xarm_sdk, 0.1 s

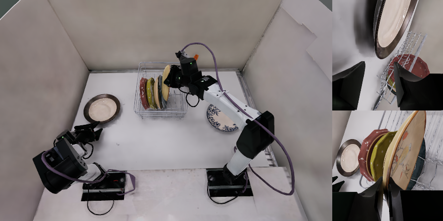R 421 -11 265, 70 54 -47, 33 -83 -46, 8. L 280 381 56, 87 -5 -49, 50 7 87, 47. Camera -105 8 852, 52 -2 -86, -3 -100 0
right.set_servo_cartesian([421.1, -10.5, 265.0, -135.7, -49.1, -14.9])
right.set_gripper_position(78)
left.set_servo_cartesian([280.1, 381.0, 56.4, 119.8, 4.8, 89.6])
left.set_gripper_position(443)

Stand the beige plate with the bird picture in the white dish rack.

right.set_servo_cartesian([424.3, -10.0, 247.8, -136.2, -49.7, -15.0])
right.set_gripper_position(0)
